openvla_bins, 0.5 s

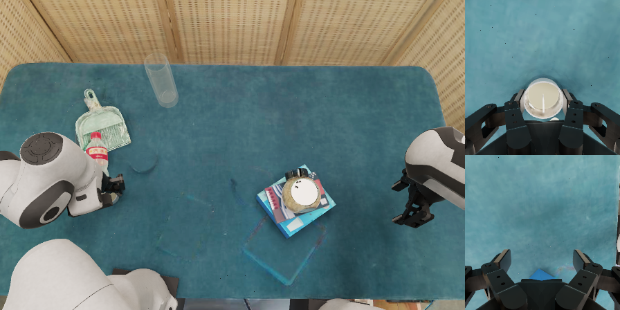R 395 117 760, -21 49 85, -25 81 -53, 80. L -341 108 867, -1 37 93, -95 29 -12, 46. Camera 871, 1 -36 -93

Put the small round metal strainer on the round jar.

128 128 128 128 128 128 241 197 110 89 128 128 128 63
